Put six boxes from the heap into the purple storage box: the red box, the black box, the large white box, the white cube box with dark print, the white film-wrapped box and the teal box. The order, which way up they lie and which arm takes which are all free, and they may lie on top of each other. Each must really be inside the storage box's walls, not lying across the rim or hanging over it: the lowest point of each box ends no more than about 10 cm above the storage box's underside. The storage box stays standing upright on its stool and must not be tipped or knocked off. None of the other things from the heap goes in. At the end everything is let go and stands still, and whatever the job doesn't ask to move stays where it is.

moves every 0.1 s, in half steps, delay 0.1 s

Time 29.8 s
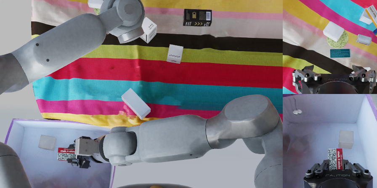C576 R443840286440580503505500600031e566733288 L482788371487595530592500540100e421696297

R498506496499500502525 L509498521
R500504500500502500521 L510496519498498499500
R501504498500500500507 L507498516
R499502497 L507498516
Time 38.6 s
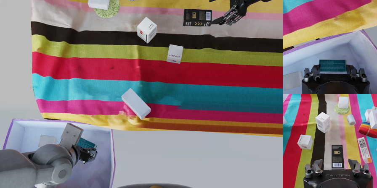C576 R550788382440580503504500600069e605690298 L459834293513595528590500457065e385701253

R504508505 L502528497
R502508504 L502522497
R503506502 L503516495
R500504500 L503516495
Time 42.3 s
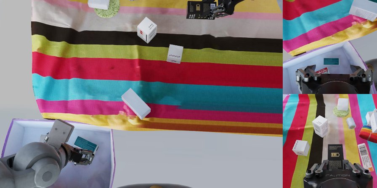C576 R543790384440580502504501600032e598693301 L457801289512595528590501457091e376685236

R495496502
L501498503
hold
hold
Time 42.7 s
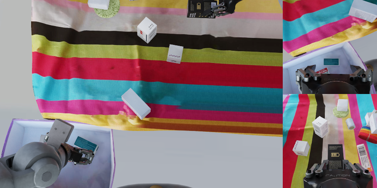C576 R543789384440580502504501600032e600693300 L457800289512595528590501457091e376684234

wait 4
R494488490 L487492502
R490476481 L473486503
R481462464 L456484505
R472458452 L447482504
R465464439 L440484505
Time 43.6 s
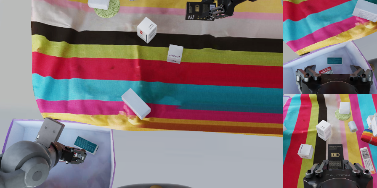C576 R541785379440580503505501600032e607688298 L451797290513595528590500456091e375680228

R462472437 L437486506
R464482434 L438488504
R462486433497496501490 L435488505
R463492431 L437490506
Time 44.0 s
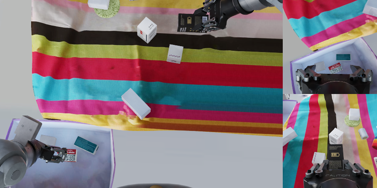C576 R534780367440580502504501600032e616683293 L440794290513595528590500456091e375674216

R464494434e531506474 L436490507
R467498433e530512476 L440492505
R461500432 L442494504
R461502430497496501490 L455496502e504478489
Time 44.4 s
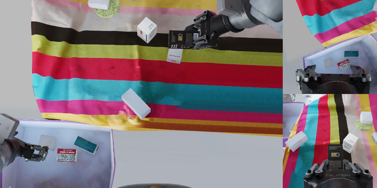C576 R528779355440580501504501600032e622683288 L428792291513595528590500456091e376670207

R463500431 L463496504e502478497
R464500434 L473496503
R465502432 L476498502
R464502429496496502490e513518485 L484500500
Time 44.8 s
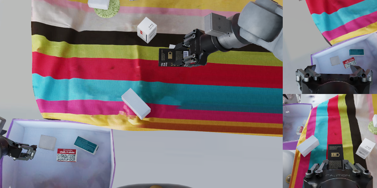C576 R521780342440580500503502600032e625683285 L422791292513595528590501457091e377667205

R464500429e512518486 L488500500
R464500434 L494502499
R465500432 L496502500
R466502430497498501490 Le499488511
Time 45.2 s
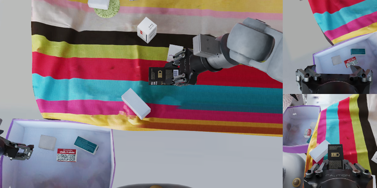C576 R514780329440580499502503600032e627686283 L420791292513595528590501457091e377666205

R466500430 Le500486512
R463500431
R463500431497498501490
R466500430
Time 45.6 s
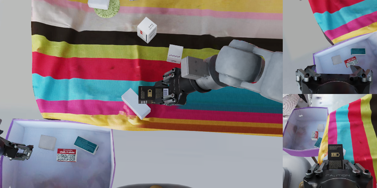C576 R507781316440580498501504600032e628687282 L420791292513595528590501457091e377664206

R465500432496496502490
R463502431e489500512
R462502433e484496516
R464504434
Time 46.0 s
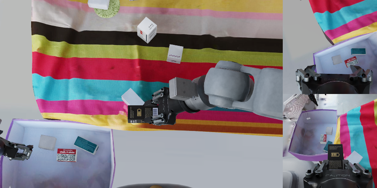C576 R500781304439579496500506600032e626689283 L420791292513595528590501457091e377664206

R464508434498496499490 Le499490511
R461516434 Le500488512
R459518438496498500490e465508529
R458522440e458506534
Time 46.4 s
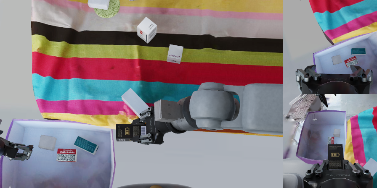C576 R492784292440580495499506600032e622693286 L420791292513595528590501457091e377663207

R459526447
R457530450497498501490
R457536450e448520530
R458542460e440514533
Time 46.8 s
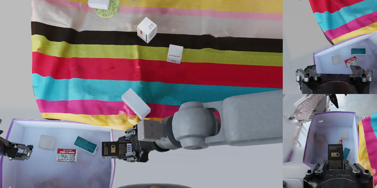C576 R483789282439579493498507600032e613697292 L420791292513595528590501457091e377663208

R461546467498498499490
R460550473 Le501490510
R458552476497498501490 Le500488512
R458554481e436524519
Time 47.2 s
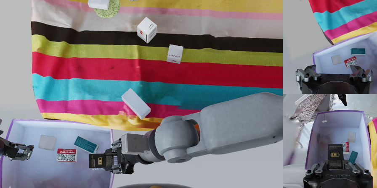C576 R474798275439579492497508600032e601703297 L420791292513595528590501457091e377662208

R460556486e435522518
R464558491499500497490
R461558492
R461560492497500498490
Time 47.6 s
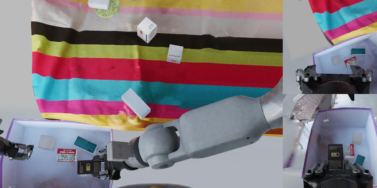C576 R465809272439579491496509600032e589709299 L420791292513595528590501457091e377662209

R461560492
R461560496
R461560492 Le501490510
R463560493e465556473 Le501488510
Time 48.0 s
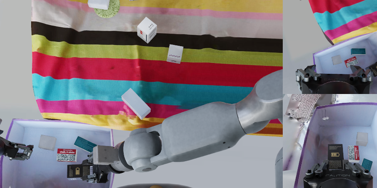C576 R456820271440579489496510599032e579717298 L420791292513595528590501457091e377661209

R463560493498500499490e469560466
R477536496
R479530500
R478534499
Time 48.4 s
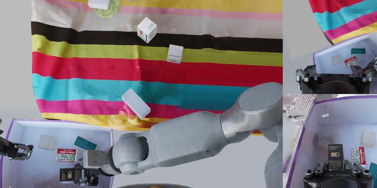C576 R450830269440579489496511599032e572726293 L420791292513595528590501457091e377660210

R477532492e483534474
R484528496e491534474
R485522498
R487520499 Le501490510
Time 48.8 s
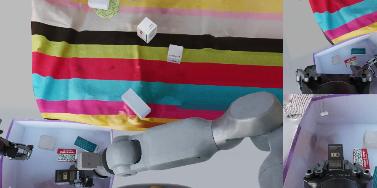C576 R446835268440579489496511599032e569732289 L420791292513595528590501457091e377660210

R489516499 Le500488512
R493512496e501520482
R493512496e503522479
R493512496
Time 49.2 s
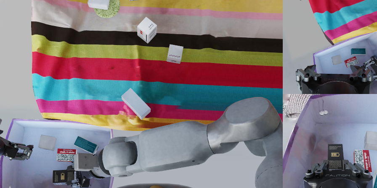C576 R443838268440579489495511599032e567734287 L420791292513595528590501457091e377658212

R494512499
R494508499500498500527
R498506499500498500526
R502504501500500500522e509512489
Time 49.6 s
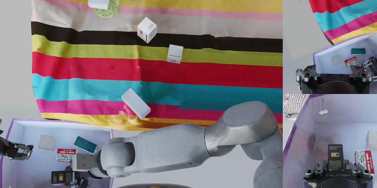C576 R442840268440579488495511599043e566736285 L420791292513595528590501457091e377658212

R503502499500500500507e510512487
R502502497
hold
hold
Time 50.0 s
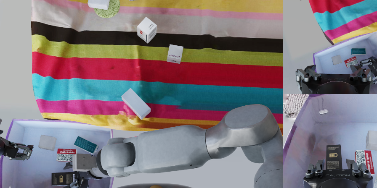C576 R442840268440579488495511599057e567737284 L420791292513595528590501457091e377658212

hold
R512488502
R523474504
R531456511
R535444511
R538440510
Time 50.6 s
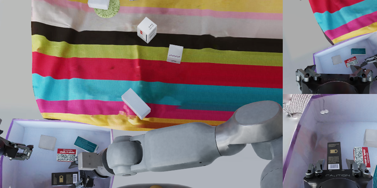C576 R448835269441579488495511599057e573735286 L420791292513595528590501457091e377659212

R537440507502502501500e556474511
R537440507502502501515 L510500503498498499476
R536438505500502500515 L519498506498494499476e498506515
R538438510502502501510 L535496511500492500483e495516520
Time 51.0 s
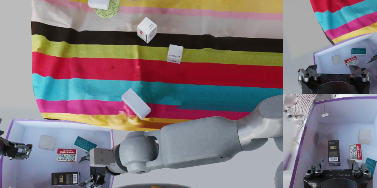C576 R456824270441580489497511599065e584730288 L420791292512595528591501459078e377659212

R536438509 L542496510497492501500
R539440508500502500500e535444527 L545498509496492500500
R536440509503504499500e531436531 L542496515498492499500
R540442511 L541496512498490499500
